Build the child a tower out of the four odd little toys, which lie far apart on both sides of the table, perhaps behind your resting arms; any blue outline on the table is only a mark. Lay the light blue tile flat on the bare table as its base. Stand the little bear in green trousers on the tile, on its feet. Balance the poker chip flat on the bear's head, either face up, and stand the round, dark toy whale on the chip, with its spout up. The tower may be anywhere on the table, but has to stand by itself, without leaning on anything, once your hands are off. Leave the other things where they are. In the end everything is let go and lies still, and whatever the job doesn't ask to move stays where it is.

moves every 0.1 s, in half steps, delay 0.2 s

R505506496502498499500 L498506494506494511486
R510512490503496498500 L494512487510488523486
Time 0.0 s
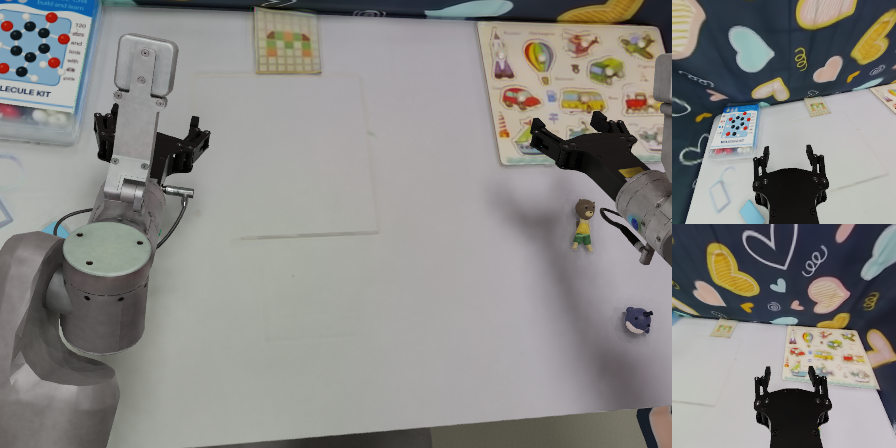C569 R597670344483557580598499521070e633661221 L483674335504558582600502493070e465666209

R523524477503496495500 L498530466521480532491
R529530469502494493500 L491538453532472541500
R539542456496492495500e561458449 L489562432533472522500
R548546449492492496500e563450447 L477570426534476504500
R558546444482492494500 L446574420519470479500e520472420
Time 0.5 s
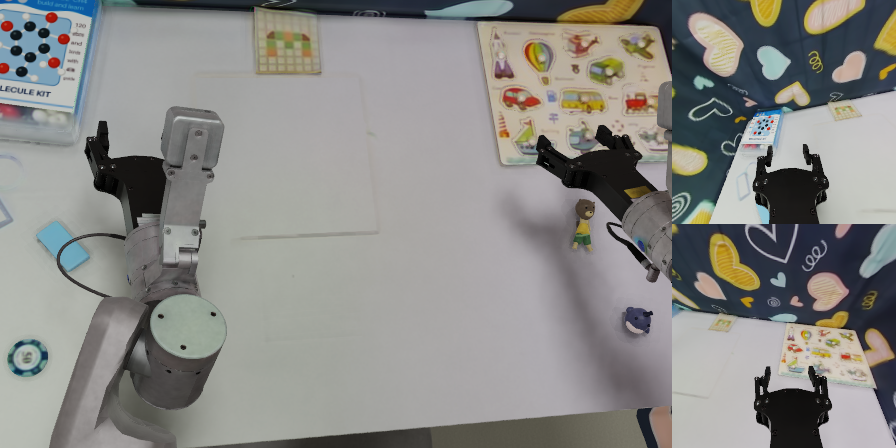C569 R601674340481555581597497525070e640657214 L478676329474534590595527517057e469665197

R558542441476494496500 L432574418506468457500
R551530452476496496500 L424552430487460454500
R542526459476498496500 L429546439466456458500
R528514475482498497500 L454514468473466473500
R520510484486498496500 L472500487482478487500
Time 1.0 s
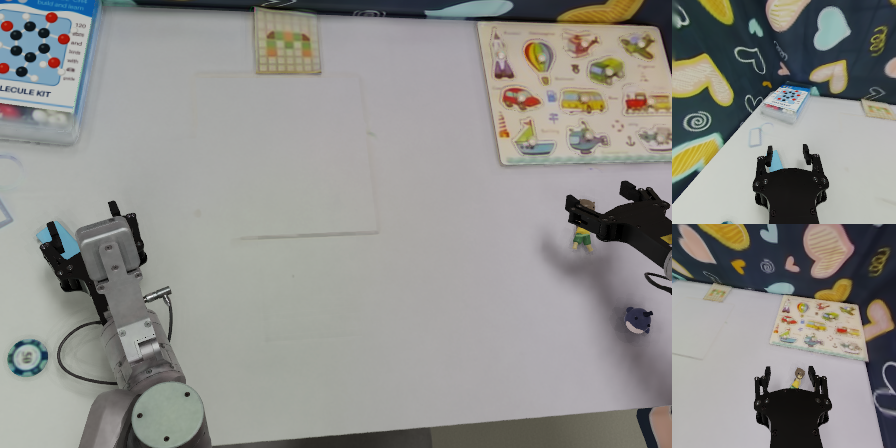C569 R614684327478568569595499531070e651647206 L464693311456541580588502547057e476660181

R512506493495500497500e519484508 L488498497492490493500
R506500501e514488504 L494494502e496504508
R500502497
hold
hold
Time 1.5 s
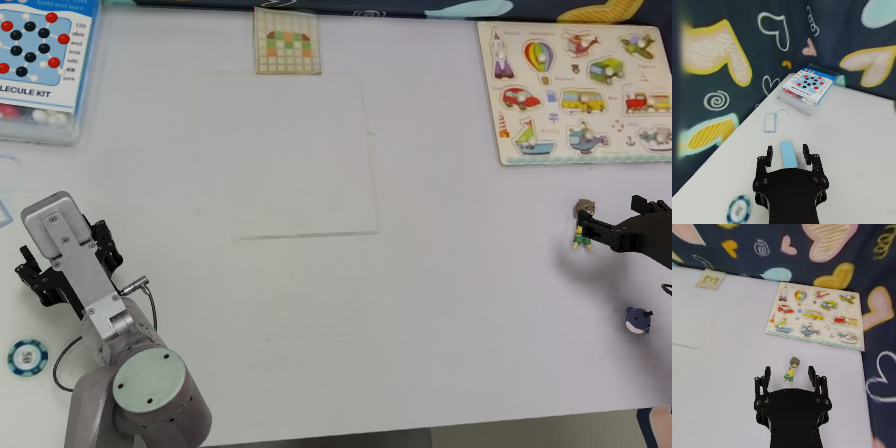C569 R617686324479574564595499531070e655644207 L458695307450554568581500559057e484663184

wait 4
R490504513500490490500 L500508503499500498500
R480508526501480482500 L499518506496500498500
R468510553504462463500 L495536507492498496500
R459512571506448447500e555444643 L493548508489498493500
R463504573506440437500e543432660 L493540508492498493492e482506519
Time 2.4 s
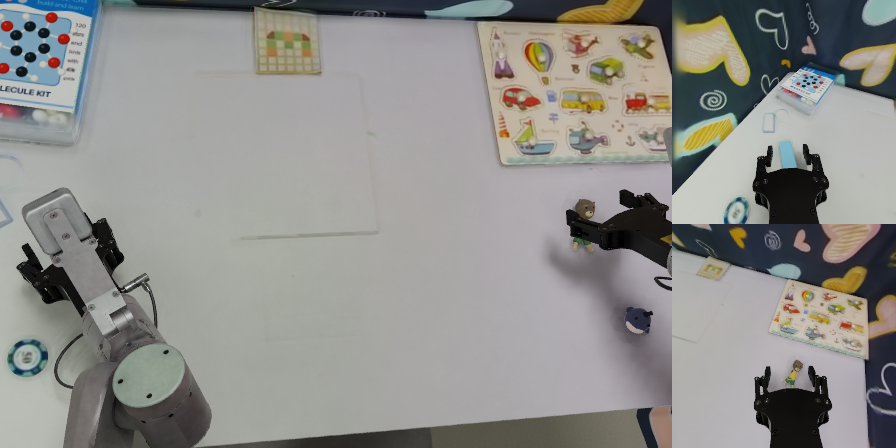C569 R613688326480576561590490542070e658642215 L459697308451556567581500559057e483664185

R473496572505438432500 L492528506495500497492e477504516
R483490562502438435500 L495514504496502501484
R490484554499438434500 L498508501498500501484
R504480540493438437500 L499504498500500500484
R507480528488436440500 L499504498500500500484
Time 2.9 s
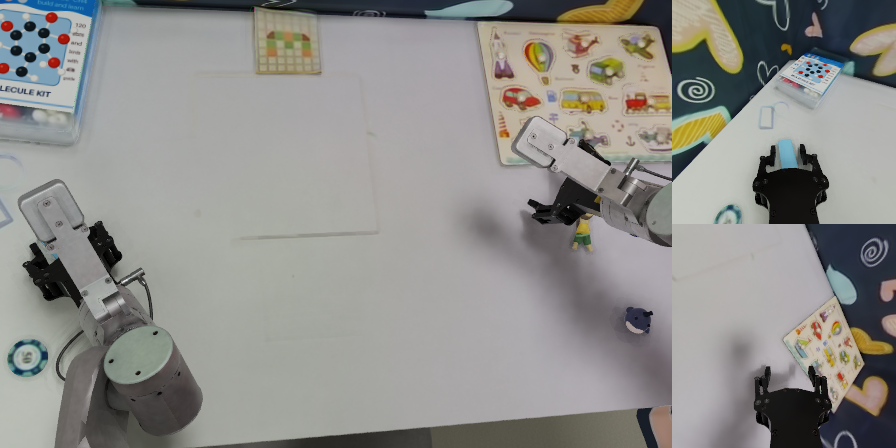C569 R604695337493586551537454581070e664627249 L458704310453561564581500559043e481665189

R519480518482434448500 L499502498498500501486
R525484506474432454500 L499502498498500501491e486498501
R537486498468432467500 L499502498500500500494e484498502
R539492492463434479500 L500502500500500500494
R548494490463440492500 L502502499499500498494
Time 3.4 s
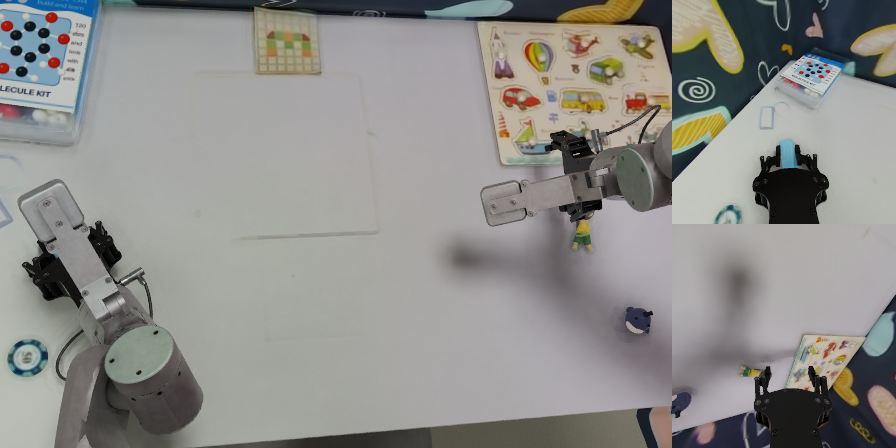C569 R607695336508594533461473588070e661610267 L457704310452560564580500560027e480665189

R549498484460442501500 L502502499499500498504
R550500486465448507500
R547500488469452512500e494474512
R535500490477466510500e491474515
R528494503488478504500
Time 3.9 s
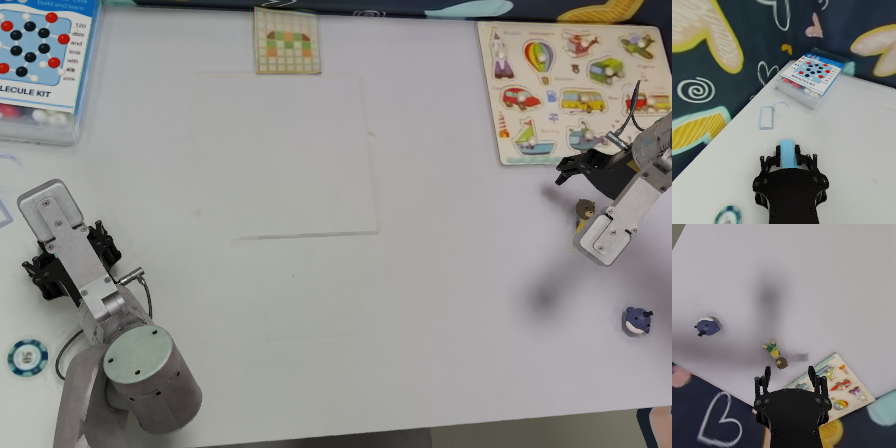C569 R616696329498600500416499555070e661605269 L457704310453561564580500559027e480665189

R509496505495488504500
R505498506
hold
hold
hold
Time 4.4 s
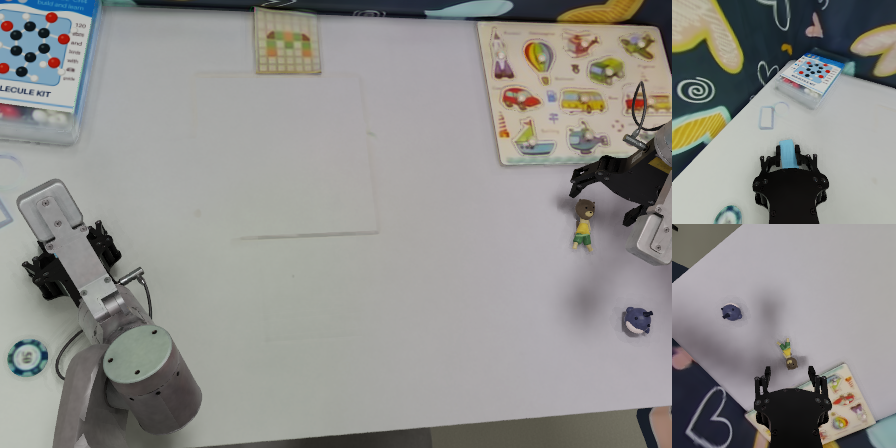C569 R620696328495599490409499542070e660602271 L457704310453561564580500559027e479665189

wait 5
R499510498 L503494500
R499518498497502500500 L507486502500504500500
R501536494493502501500 L534476514504520499500
R499546493492502503500 L557468526508532501500
R498542491492502503495e482504517 L589478534510550500500
R499532493494500502495e484498518 L613484543513564500500
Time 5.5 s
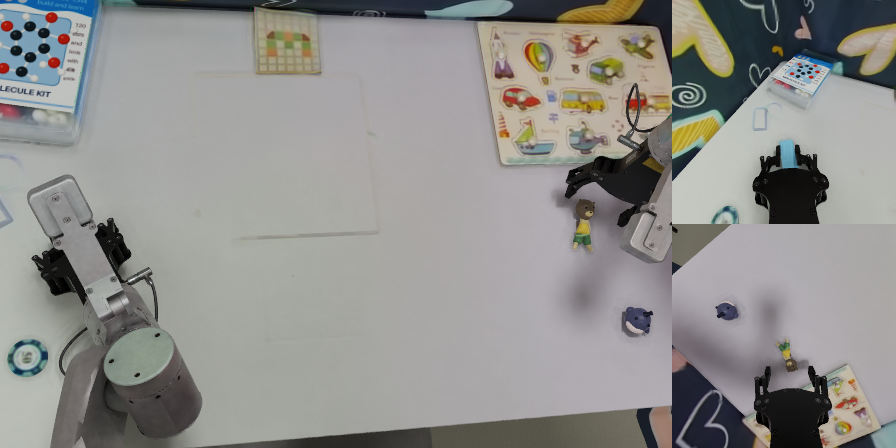C569 R620700329494599489410499543070e658603273 L462701312459560569586499552027e476664189

R503512500497500500490 L621490542514570502500
R501502502499500498490 L625494544512572503500
R500500500500500500490 L622494544512572506500
R500500500500500500490 L623492545511572507500
R502500499500500500490 L622496544505568509500
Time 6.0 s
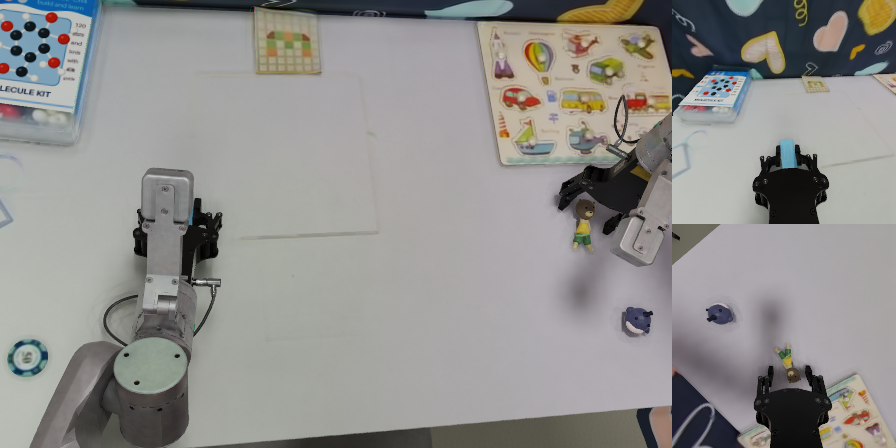C569 R620705328492599485410500544059e656604275 L494699322508553585600495494027e458659194

R502500499500500500490 L623494545503566510500
R502500499500500500490e497486505 L625492544499564511500
R502500499500500500490e495484507 L622492544494560512500
R500498503502500499490 L602492541495548509500
R496500501500500500490 L580496536496536508500
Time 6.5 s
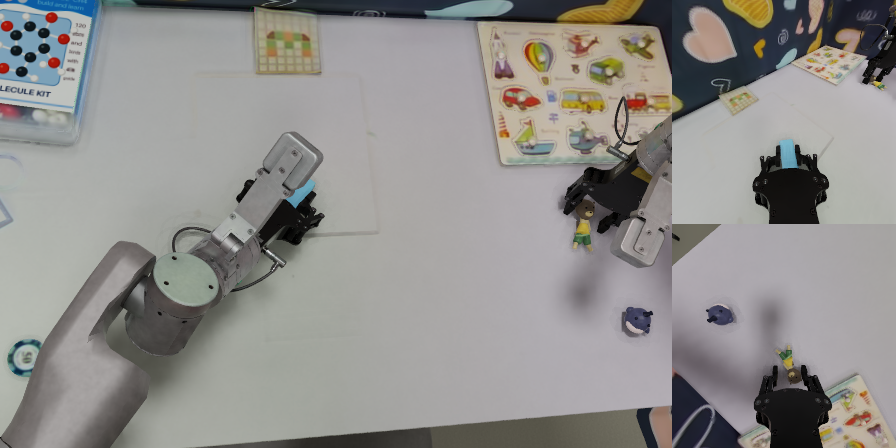C569 R621705328492599485410500544042e656603275 L527701329553556564577499437027e450658220

R498500497498500501490 L546506522499520506500
R499502498500500500490 L522510515500510503500
R503502500500500500490 L508514507
R502500499500500500490 L502506506
R500500500500500500495
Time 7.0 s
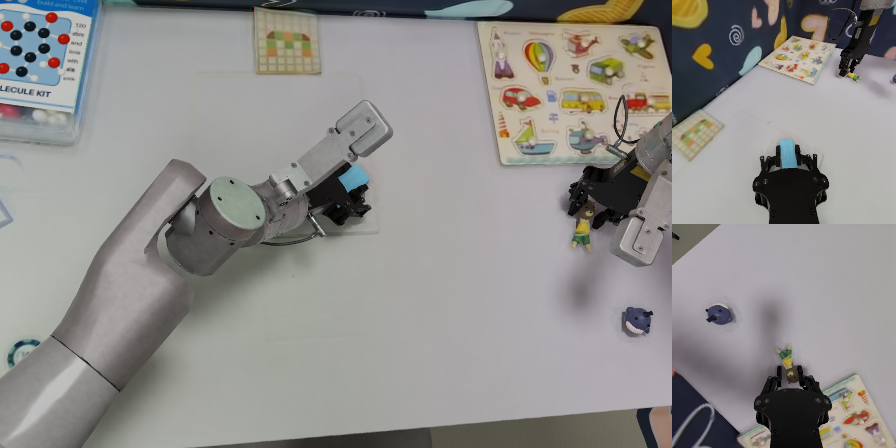C569 R620705328492599485410499544029e655602276 L541703334563561548561499421027e454657238

R500500500500500500495
R500500500500500500495
R500500500500500500505
R498494501502502499500 L500502500501500502528
R497486500 L500502500500500500528
